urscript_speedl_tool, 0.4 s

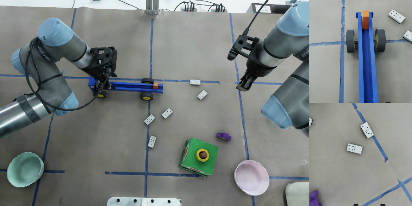R 317 635 310, 0 100 0, 54 0 84, 35. L -158 724 359, 34 94 -1, -4 1 -100, 51. Camera 807, 1 94 35, 100 -1 0

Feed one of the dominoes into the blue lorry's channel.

speedl(in_tool([0.000, 0.000, 0.000, 0.00, 0.00, 0.00]), a=5) # right
rq_move(156) # right
speedl(in_tool([0.009, 0.000, 0.026, 0.00, 0.00, 0.00]), a=5) # left
rq_move(108) # left
